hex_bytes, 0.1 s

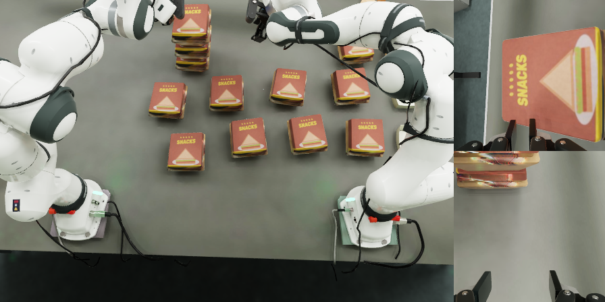R 109 1048 860, -33 91 24, 17 -20 97, 64. L -189 932 854, 23 85 48, 3 49 -87, 18. Camera 1242, 0 94 33, 100 0 0

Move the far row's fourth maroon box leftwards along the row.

79081D7ED8037F17F149686980E8187ED8217E2CD6
